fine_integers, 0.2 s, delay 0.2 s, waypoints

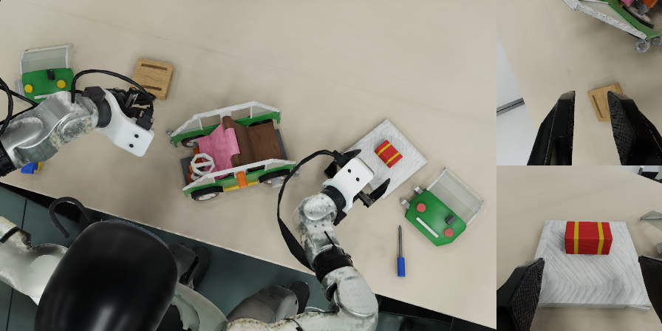R 394 -244 48, 84 -46 -29, -48 -88 2, 72. L 314 157 172, 59 -34 -73, -69 27 -68, 25. Camera 55 -128 928, 28 11 -95, 36 -93 0
39390,-24430,4845,22363,-5496,16506,7226,31438,15727,17216,-14510,22173,-9248,2495

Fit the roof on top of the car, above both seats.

41511,-25753,3845,21811,-5775,16751,5698,31495,15737,17238,-14528,22165,-9247,2383
